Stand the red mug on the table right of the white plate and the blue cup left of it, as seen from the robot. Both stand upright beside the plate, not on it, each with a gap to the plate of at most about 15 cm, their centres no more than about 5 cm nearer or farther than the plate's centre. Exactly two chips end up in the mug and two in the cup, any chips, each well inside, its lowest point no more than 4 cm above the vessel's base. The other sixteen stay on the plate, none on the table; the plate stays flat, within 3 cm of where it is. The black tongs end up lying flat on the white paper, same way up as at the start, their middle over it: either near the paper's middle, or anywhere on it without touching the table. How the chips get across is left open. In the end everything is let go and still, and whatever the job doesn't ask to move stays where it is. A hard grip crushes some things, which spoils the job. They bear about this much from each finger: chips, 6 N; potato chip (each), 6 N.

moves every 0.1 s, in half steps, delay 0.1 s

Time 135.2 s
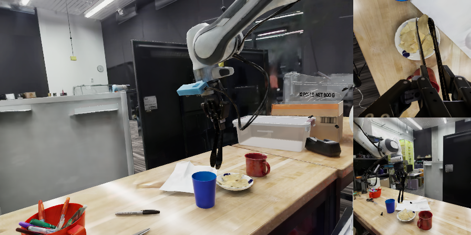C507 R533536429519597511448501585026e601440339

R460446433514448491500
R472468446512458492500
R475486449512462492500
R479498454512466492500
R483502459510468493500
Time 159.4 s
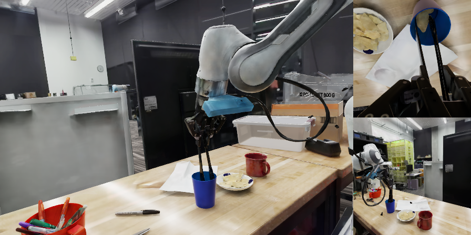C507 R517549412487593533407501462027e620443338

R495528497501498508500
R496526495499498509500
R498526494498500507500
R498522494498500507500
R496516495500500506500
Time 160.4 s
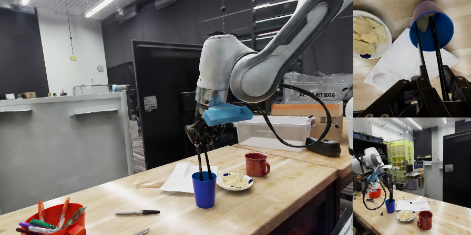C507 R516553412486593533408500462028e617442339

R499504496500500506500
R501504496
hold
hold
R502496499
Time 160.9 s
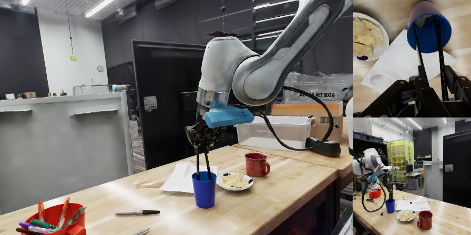C507 R516554411484593533408498462032e617442339

R501494502
R501494502
R500496500
hold
hold
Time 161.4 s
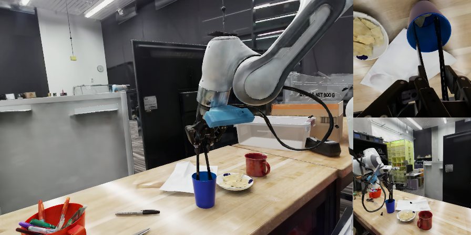C507 R516554411483593533408497462032e618442338

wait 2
R502468499
R502436499
R502392499
R499356496
R491372518487506500493
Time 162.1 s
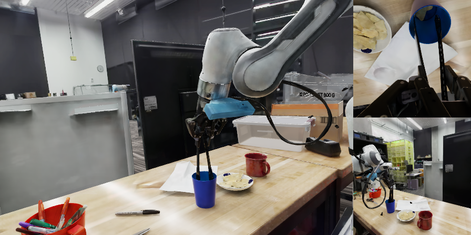C507 R517546413484592536407498463032e622443337

R485402538479514498493
R482444543476514497494
R475482560471516495500
R466506572468520493500
R462514571468520493500
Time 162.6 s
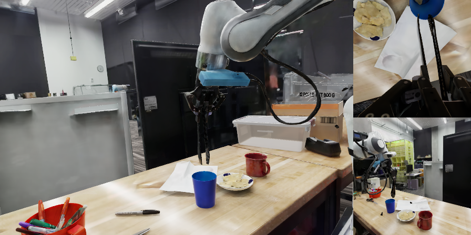C507 R518530422485595529403492476025e624444339

R460518580468522493500
R458518585467524494500
R460514578469522495500
R461514582469522495500
R462514586469524495500
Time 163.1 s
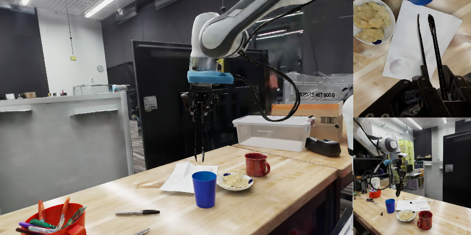C507 R516532437490598515401490496025e608441348

R463514575472520497500
R461516582470522497500
R460518584467524496500
R461516574472520497500
R461518582472522497500
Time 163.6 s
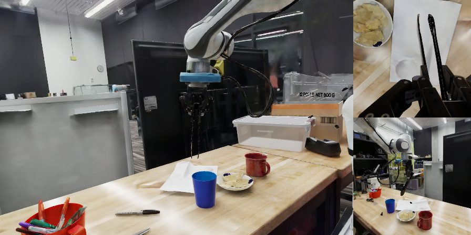C507 R516534450492600502401491514025e593441357

R462522586468524498500
R467520574472518498500
R471530579469520502500
R471540579466524505500
R473554572459526511500
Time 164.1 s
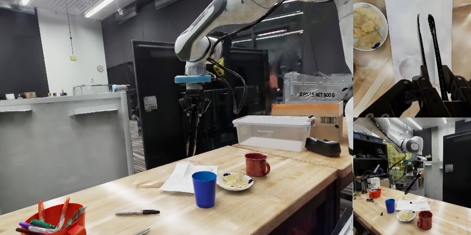C507 R515538464490599486406496535025e575448369

R476564569456524514500
R479580551456522520500e442590615
R478588536455520525500e461588609
R476596516457518529500
R476596504455516531500
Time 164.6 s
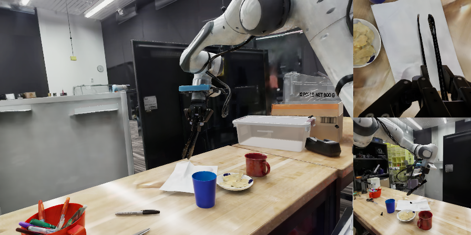C507 R518552472476590465416499554025e567459384

R473568500469508527500
R471568495469508527500
R469570489467510529500
R467554490473508528500
R473566488471510528500
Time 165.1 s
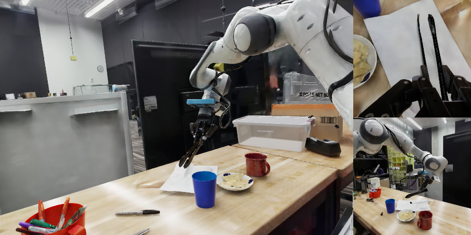C507 R518566470461578451422500562025e566467394

R474574485468512531500
R472562486472510530500
R472570486472510530500
R472568486474510529500
R471556488477510526500
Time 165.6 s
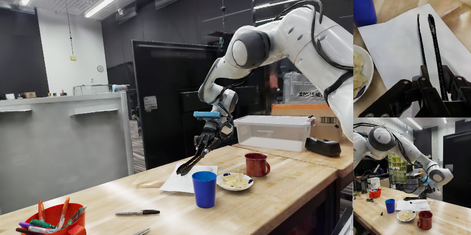C507 R519577467450566444427502568025e567474401

R471552495481506525500
R473544500485504524500
R472536505488500521500
R471526507492500520500
R471522509493500517500
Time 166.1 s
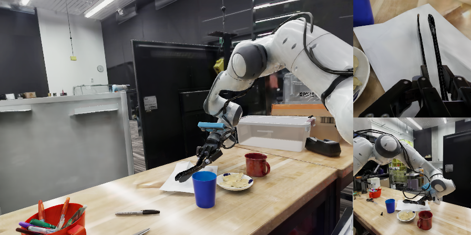C507 R519587464442555440430504571025e569482407

R471518509493500517500
R473518509493498517500
R473520509493498517500
R475522508493500517500
R475520508495500516500
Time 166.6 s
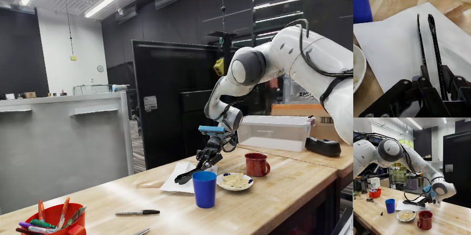C507 R518590464441552438429504571025e569486409

R475514508497500516500
R475508508497500516500
R475502508498500513500
R475500508498500513500
R475500508498500513500
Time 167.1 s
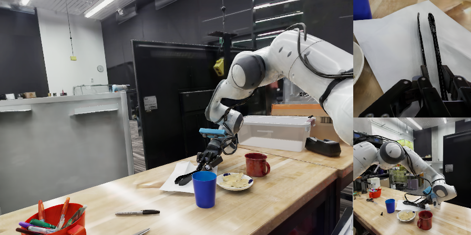C507 R518592465440550437429504571025e569489411

R475500508498500513500
R479504507497500511500
R487506504498500507500
R495504504
hold
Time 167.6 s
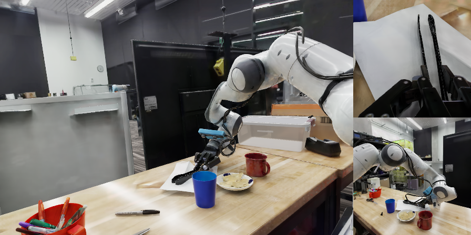C507 R515592465437546437429501571025e569491412

hold
hold
hold
R501500497502500499524
R501500497502500499524
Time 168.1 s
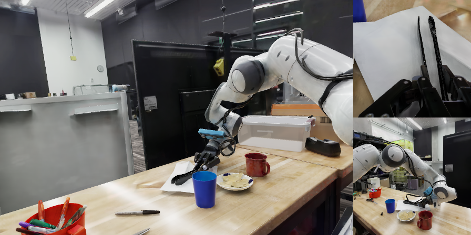C507 R515592466437546437429500571026e570492412

R501500497501500497522
R501500497501500497512
hold
hold
hold
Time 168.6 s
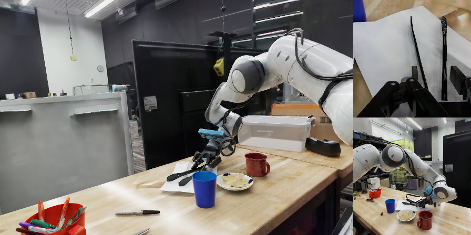C507 R515592466437546437429500571050e570492412

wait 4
R501500496
R509476503
R518450511
R523420518
R526396515
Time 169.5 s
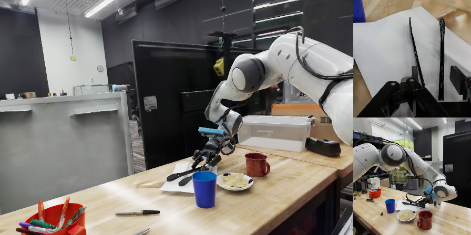C507 R516588468437547438429499571050e570489411

R519366507
R515348500494498500500
R510362493494500500500
R509382489494500500500
R510428486493498498500
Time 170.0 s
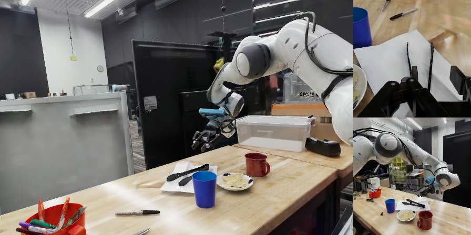C507 R517564471437548439430498571050e573480407

R510466486493498498500
R508492487491498499500
R506502487491498499500
R505502490493498498500
R504500492493498498500
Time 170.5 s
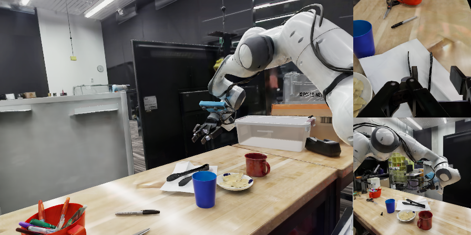C507 R518560469436547439430498571050e574476405

R505498496495498497500
R504500499
R503502503
R502502506
R502502506
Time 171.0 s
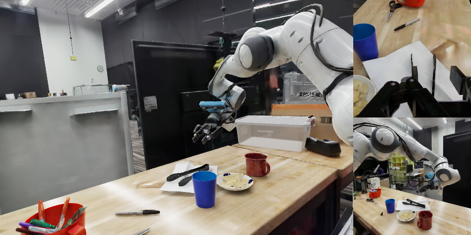C507 R518560468437546437430501571050e574476405

R500502506
R500502506
R499502504
hold
hold
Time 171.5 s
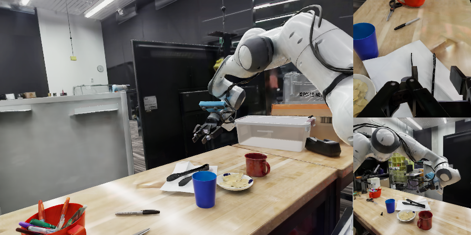C507 R518560469438547437429501571050e574477406

hold
hold
hold
hold
hold
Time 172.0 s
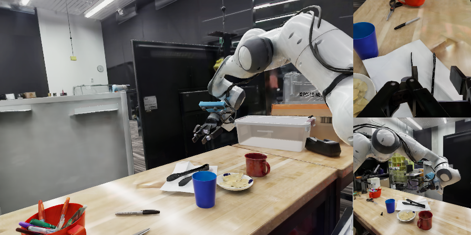C507 R518560469438547437429501571050e574477406

hold
hold
hold
hold
hold
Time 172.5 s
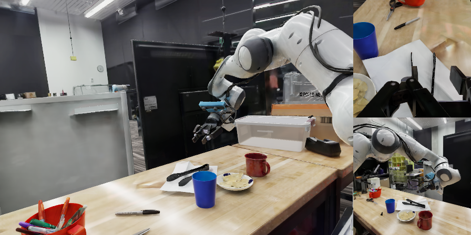C507 R518560469438547437429501571050e574477406

hold
hold
hold
hold
hold
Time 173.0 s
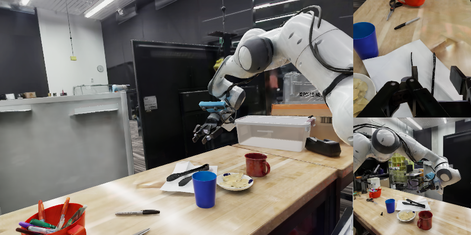C507 R518560469438547437429501571050e574477406

done
